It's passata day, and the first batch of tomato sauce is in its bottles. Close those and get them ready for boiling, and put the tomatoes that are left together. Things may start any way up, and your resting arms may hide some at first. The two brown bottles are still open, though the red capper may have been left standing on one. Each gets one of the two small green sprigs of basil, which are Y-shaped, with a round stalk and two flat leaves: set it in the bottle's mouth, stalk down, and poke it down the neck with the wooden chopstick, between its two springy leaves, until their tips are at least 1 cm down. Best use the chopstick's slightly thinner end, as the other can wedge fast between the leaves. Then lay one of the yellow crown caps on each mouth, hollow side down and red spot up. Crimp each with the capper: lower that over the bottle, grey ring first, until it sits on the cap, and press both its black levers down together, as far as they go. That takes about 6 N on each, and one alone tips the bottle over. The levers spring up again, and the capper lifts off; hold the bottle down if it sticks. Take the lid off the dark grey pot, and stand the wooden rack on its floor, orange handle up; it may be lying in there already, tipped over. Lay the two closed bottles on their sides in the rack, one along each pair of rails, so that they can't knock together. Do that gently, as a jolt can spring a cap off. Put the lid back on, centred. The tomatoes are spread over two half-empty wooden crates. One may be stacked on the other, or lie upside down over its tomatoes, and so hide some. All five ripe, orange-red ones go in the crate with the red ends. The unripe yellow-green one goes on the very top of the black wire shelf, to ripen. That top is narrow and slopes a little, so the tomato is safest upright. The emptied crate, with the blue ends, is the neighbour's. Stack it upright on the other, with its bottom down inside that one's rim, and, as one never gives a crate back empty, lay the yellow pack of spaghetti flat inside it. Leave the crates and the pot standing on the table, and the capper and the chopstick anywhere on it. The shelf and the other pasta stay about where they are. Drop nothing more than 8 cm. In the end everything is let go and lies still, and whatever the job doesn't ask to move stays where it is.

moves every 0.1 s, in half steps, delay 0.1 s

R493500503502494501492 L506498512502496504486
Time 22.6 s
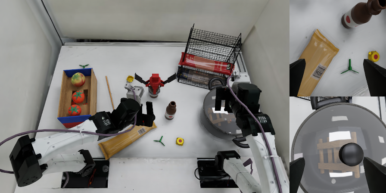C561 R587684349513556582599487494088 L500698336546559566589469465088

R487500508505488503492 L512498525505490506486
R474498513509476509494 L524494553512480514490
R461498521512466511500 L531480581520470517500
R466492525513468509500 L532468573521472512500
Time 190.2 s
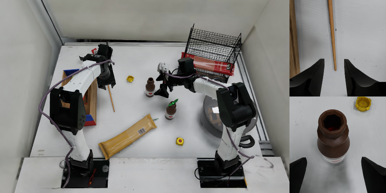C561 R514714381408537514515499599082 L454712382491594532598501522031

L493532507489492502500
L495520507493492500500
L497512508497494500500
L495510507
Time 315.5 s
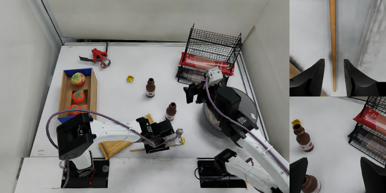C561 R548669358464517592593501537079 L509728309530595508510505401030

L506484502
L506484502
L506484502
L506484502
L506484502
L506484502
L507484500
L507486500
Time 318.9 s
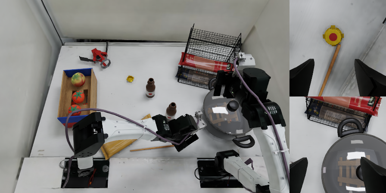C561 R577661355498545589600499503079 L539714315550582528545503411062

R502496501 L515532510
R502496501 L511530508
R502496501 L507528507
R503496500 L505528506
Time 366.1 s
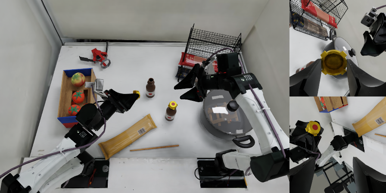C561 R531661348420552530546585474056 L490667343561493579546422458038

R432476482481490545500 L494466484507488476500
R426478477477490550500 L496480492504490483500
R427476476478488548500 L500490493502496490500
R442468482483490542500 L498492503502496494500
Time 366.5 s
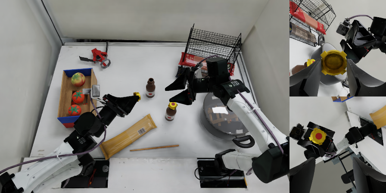C561 R522663347411540523531588465056 L490663339557485581539419457038

R453462484488492538500 L498494503
R460466487490494532500 L502496501
R466476486491492528500
R471480485491492523500
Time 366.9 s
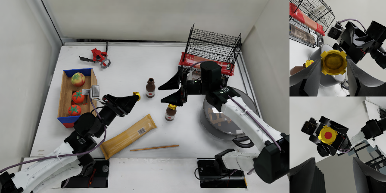C561 R516661347406528519519590460056 L490663339556484581539418458038

R475486487491494520500
R481494489491494513500
R482500490490494510500
R481502492490494510500
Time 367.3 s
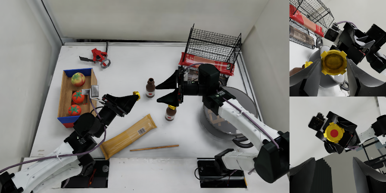C561 R513659346403519517510590458056 L490662340555483581538418457038

R481506489490494510500
R484508489491494509500
R490506490494496505500
R496504492495496504500
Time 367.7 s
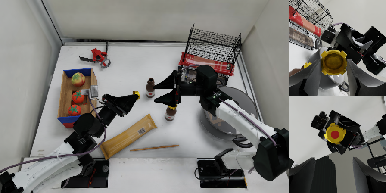C561 R511659346402515516506589456056 L489661340555482582537418457038

R497506490
R497510490494496501500
R497512490494496498500
R497512490494496498500
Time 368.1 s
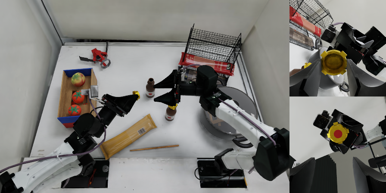C561 R511658346402513516505590456056 L489662340555482582537418457038

R497512490494496498500
R497512490494496498500
R497512490494496498500
R497512490494496498500
R497512490494496498500
R497512490494496498500
R499512492496496499500
R501510496
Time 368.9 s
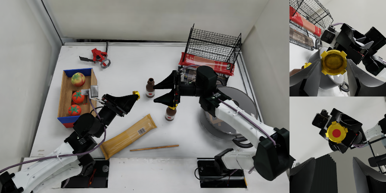C561 R510658345402513515505589455056 L489662340555482582537418457038

R501506498
hold
hold
hold
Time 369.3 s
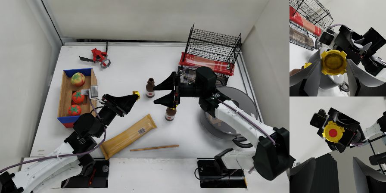C561 R510659345402514514506588454056 L489662340555482582538418457038

R490498503
R481498503
R468496504
R465492508
R468484511504506501500
R473476518506508502500
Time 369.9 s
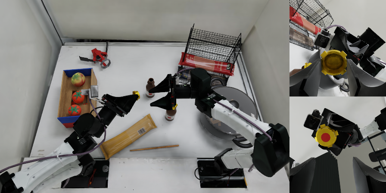C561 R506663343402516510509587451056 L489662340555482582538418456038

R475470519509508504500
R483468517509508504500
R483470517509508504500
R481470516509508504500
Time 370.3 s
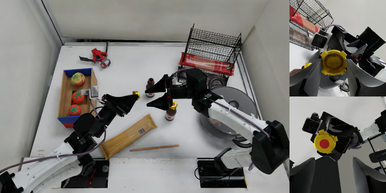C561 R503663344402517511509587451056 L489662340555482582538418457038

R479468517509506504500
R481470516509506504500
R489470516509506504500
R492470514509506504500
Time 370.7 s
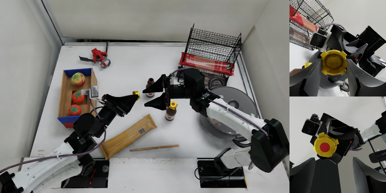C561 R501663344402517510510586451056 L489662340555482582538418457038

R495468514509506504500
R495468514508506506500
R495470514508504506500
R496470512508504506500
R495472511509504504500
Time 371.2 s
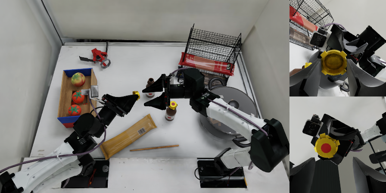C561 R500663344402517511509587451056 L489662340555482582538418457038

R495472514509506504500
R495472514509506504500
R496470512509506504500
R496470512509504504500
R495470511509504504500
R495470511509504504500
R496472512508506503500
R496472512508506503500
R496472512508504503500
R496472512507504505500
R495472511508504503500
R496474512508506503500
R496474512508506503500
R496476512508506503500
R496476509508504503500
R496474509507504505500
R496474509507504505500
R498476510508504503500
R488476514508504503500
R481478513509504504500
R480478515509504504500
R478476514508504506500
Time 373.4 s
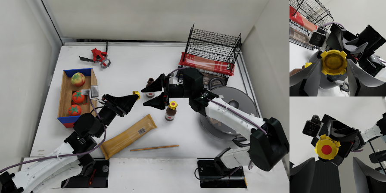C561 R499663344402517510510586451056 L489662340555482582538418457038

R480470515510506507500
R479466517510506507500
R481466516510506507500
R480466515510504507500
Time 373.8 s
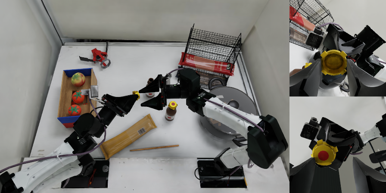C561 R497664344402517511510586450056 L489662340554482582538418457038

R479468512510504507500
R481468509511504505500
R484466506511502505500
R486466502511502505500 L502500497
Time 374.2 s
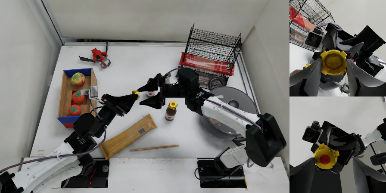C561 R496664346402517512509586450056 L489662340553482583538418457038

R486466502510500507500 L502500497
R487468501510500507500 L504502498
R489468502510500507500 L506502495
R489468502511500505500 L506502495
R487468501511500505500 L506502495
R487468501511500505500 L505502496
R487468501510500507500 L505502496
R489468502511500505500 L505502496
R489468502511500505500 L505502496
R489468502511500505500 L505502496
R489468502511500505500 L504502498
R487468501511500505500 L505502496
R490470500508500506500 L505504496
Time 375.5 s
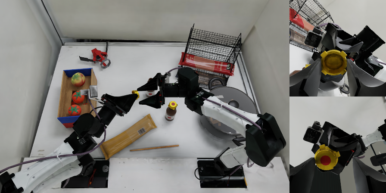C561 R495663346402517513508587451056 L488661340553481583538418457038

R493478500507500505500 L508510496498504503500
R496484499505500503500 L508514496497504505500
R501490506 L503510500
R503492510 L502508501
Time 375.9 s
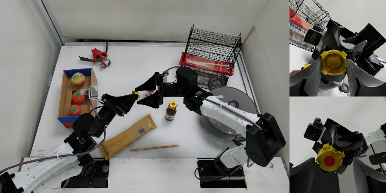C561 R494661345402515511508588453056 L489661340554481582537418456038

R505492511 L500506500
R505492511 L500504500
R503492510 L499504502
R503492510
R503494510
R503494510
R503494510
R503494510
R503494510
R504494508
R504496508
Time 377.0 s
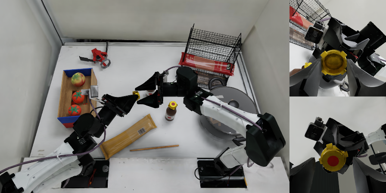C561 R494660345402515511508588453056 L489662340555482581538418456038

R504498505
R502498504
hold
hold
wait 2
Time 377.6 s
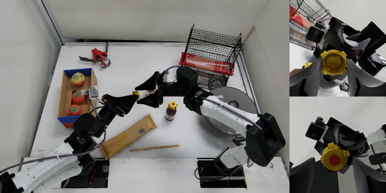C561 R494660345402514511507588454056 L489662340555482582538418456038

hold
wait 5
R502500501500500500495
R502500501500500500495
R502500501500500500490
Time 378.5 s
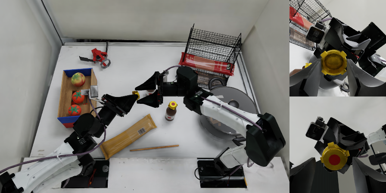C561 R494660345402514512507588454053 L489662340554482582538418457038

R502500501502500501490
R502500501500500500490
R500500500500500500490
R500500500500500500490
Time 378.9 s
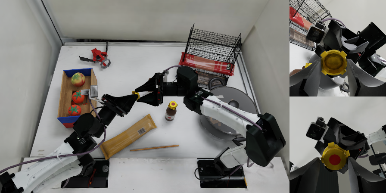C561 R494660345402514512507588454041 L489662340554481582538418457038

R500500500500500500490
R500500500500500500490 L503504500
R500500500500500500490 L504504498
R500500500500500500490 L504506498
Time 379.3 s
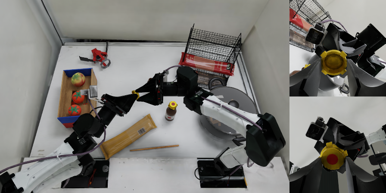C561 R494660345402514512507588454035 L489661340554481582537418456038

R500500500500500500495 L504506498
R500500500500500500495 L504506498
R500500500500500500495 L504506498
R500500500500500500505 L504506498
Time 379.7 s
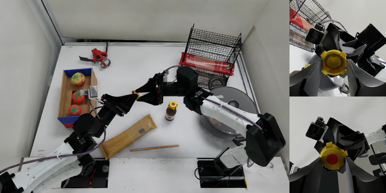C561 R494660345402514512507588454035 L489661340554481582538418456038

L504506498
L504506498
L504506498
L504504498
L503504500
L503504500
L504504498
L503504500
L503504500
L503504500
L504504498
L503504500
L503504500
L503504500
L504504498
L503504500
L504504498
L504504498
L503504500
L503504500
L503504500
L504504498
L503504500
R500500500500500500514 L503504500
R500500500500500500512 L503504500
R500500500500500500510 L503504500
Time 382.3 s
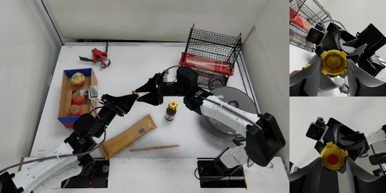C561 R494660345402514512507588454041 L489662340554482582538418457038

L500494500
L498494499
L498494499
L500494500
R500502500 L500494500
R499502502 L498494499
R498504503 L498494499
R497504505 L498494499
R498502506 L498492499
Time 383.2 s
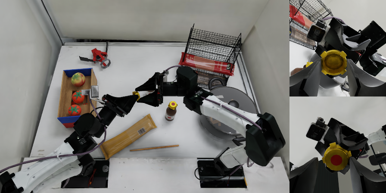C561 R494660345402514512507588453047 L489663340555483582539418457038

R498498506 L498490499
R499496504 L497488500
R499496504 L497488500
R499496504 L497488500
R499496504 L497488500
R499496504 L497488500
R499496504 L497488500
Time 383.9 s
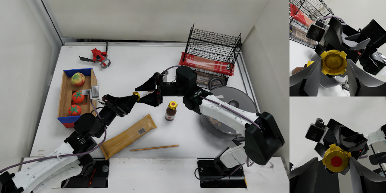C561 R493661346402515511508588453047 L489663340555484582539418457038

R499496504 L497488500
R500496503 L498488499
R500496503 L498490499
R500498503 L498490499
L498490499
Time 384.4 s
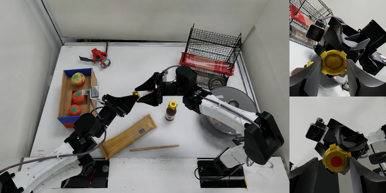C561 R493661346402514511508588453047 L489663340555483582539418457038

L498492499
L498492499
L498492499
L498492499
L498492499
L498492499
L500494500
L500494500
L500494500
L500494500
L500494500
L500494500
L500494500
L500494500
L501496498
L501496498
L501496498
L500496500
hold
R500502500501500498495
R500502500501500498495 L500496500
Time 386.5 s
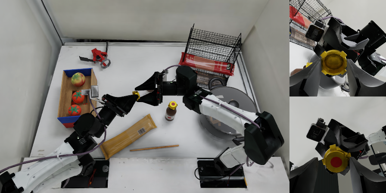C561 R493660346402514511507588454046 L489662340554482582539418457038

R500500500501500498490
R501502498500500500490
R501502498500500500490
R501500498500500500490 L501504498
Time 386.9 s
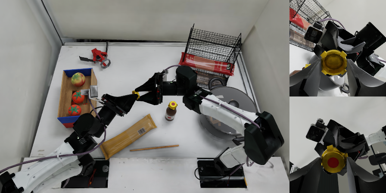C561 R493660346402514512507588454038 L489661340554481582538418456038

R501500498500500500495 L501504498
R501500498500500500495 L501504498
R501500498500500500495 L501504498
R501500498500500500505 L501504498
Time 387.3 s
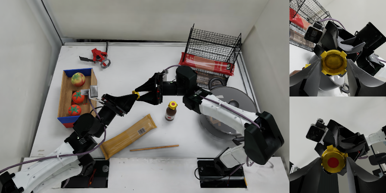C561 R493660346402514512507588454037 L489661340554481582538418456038

L501504498
L501504498
L501504498
L501504498
L501504498
L501504498
L501504498
L501504498
L503504500
L503506500
L503506500
L501504498
L501504498
L501504498
L501504498
L503504500
L503504500
L503504500
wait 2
R500500500500500500514
R500500500500500500509
R500500500500500500507
L499494502
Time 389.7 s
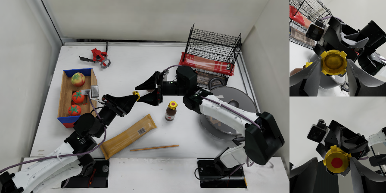C561 R493660347402514513507589454048 L489662340555483582538418457038

L499496502
L499496502
L500496500
R500502497 L500496500
R502504497 L499496502
R504504498 L499496502
R506504499 L499496502
R506506499 L499494502
R506504499 L499494502
R504504498 L497494500
R502502497 L496494502
R502502497 L496494502
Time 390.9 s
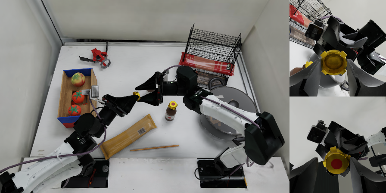C561 R494661347402514513507588454047 L490662339555483581538418457038

R503502495 L496494502
R502502497 L496494502
R502502497 L496494502
R502502497 L496494502
R503502495 L496494502
R502502497 L496494502
R502502497 L496494502
R502500494 L495494504
R501500496 L495496504
R501500496 L495496504
R502500497 L495494504
R502500497 L495496504
R502500494 L495496504
R502500494 L495494504
R502500497 L495494504
R502500497 L495494504
R501500496 L495496504
R502500497 L495494504
R502500497 L495494504
R502500497 L495494504
R501500496 L495496504
R501500496 L495494504
R501500496 L497496505
R501500496 L497496505
R501500496 L495496504
R502500497500496500495 L495494504
R502500497500498500495 L495494504
R501500498500498500490 L497496505
R501500498500498500490 L497498505
R500500500502500501490 L497500505
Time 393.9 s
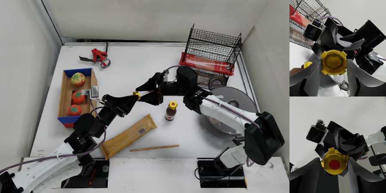C561 R494661346402514512507588454039 L490662339556482581537418456038

R502500501500500500490 L497502505
R502500501500500500495 L497504505
R502500501500500500495 L497502505
R502500501500500500495 L497504505
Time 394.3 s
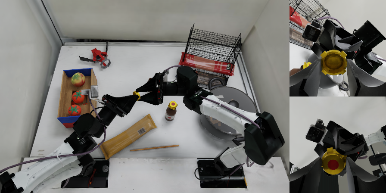C561 R494661346402514512507588454036 L490661339555481581537418456038

R502500501500500500505 L497504505
L497504505
L497504505
L497504505
L497504505
L497502505
L497502505
L497502505
L498504503
L498504503
L498502503
L497502505
L497502505
L497502505
L498504503
L498502503
L498502503
L497502505
R500500500501500498519 L497504505
R500500500500500500519 L498502503
R498500499500500500515 L498502503
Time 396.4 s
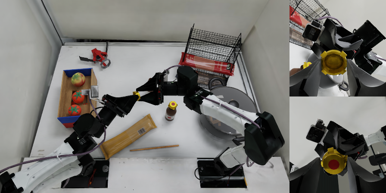C561 R494661347402514512507588454039 L490661339556481581537418456038

R490500486
R488502482 L497498505
R488502482 L497496505
R493502483500494500500 L497496505
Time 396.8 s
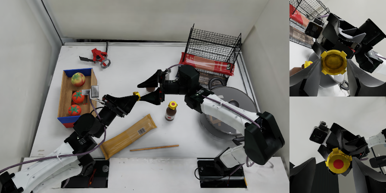C561 R496661349402514514506589454054 L490662339556482581538418456038

R497500481500494500500 L498496503
R507498480500492500500 L498496503
R513498478498490499500 L498496503
R513498475498490499500 L497496505
R509500470498488499500 L497496505
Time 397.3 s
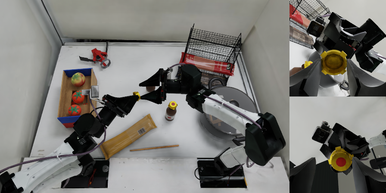C561 R498660350402512516504589455054 L490662339556482581538418456038

R506506467497486498500 L497496505
R507508469495486497500 L497496505
R506510470495486497500 L497496505
R506510470493486495500 L498496503
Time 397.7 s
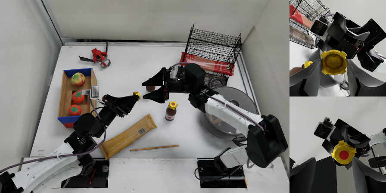C561 R500658349402511515504590457054 L490662339556483581538418457038

R505510469493486495500 L498496503
R501512471493488495500 L496496502
R498512472493490495500 L495496504
R493514471493490495500 L496496502
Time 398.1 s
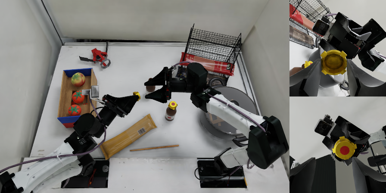C561 R502657349401511514504591458054 L490662339556483581538418457038

R492514473492490494500 L498496503
R491514474492490494500 L498496503
R491514474492490494500 L495496504
R491512474493490495500 L495496504
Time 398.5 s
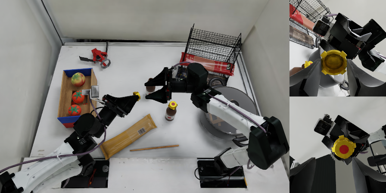C561 R502658349402511513504590458054 L490662339556483581538418457038

R491512474493490495500 L495496504
R492510477495492497500 L498496503
R493508478495492497500 L499496502
R492508480495492497500 L499496502
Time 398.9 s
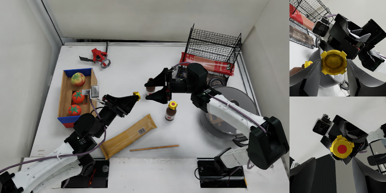C561 R502658348402512513505590457054 L490662339556483581538418457038

R492508480495492497500 L496496502
R492506480494492498500 L495496504
R492506480496492499500 L495496504
R492506480496492499500 L498496503
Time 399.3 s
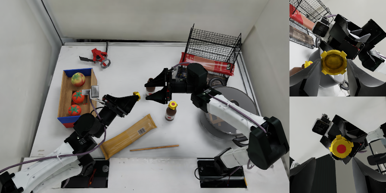C561 R502659348402512512506590456054 L490662339556483581538418457038

R492506480496492499500 L499496502
R492506480496492499500 L499496502
R491504481496492499500 L495496504
R491504481497494498500 L495496504
R491504481497494498500 L496496502
R491504481497494498500 L499496502
R491504481496494499500 L499496502
R491504481497494498500 L495496504
R495504487497494498500 L495496504
R495504487497494498500 L496496502
R493504485496494499500 L499496502
R492502487 L498496503
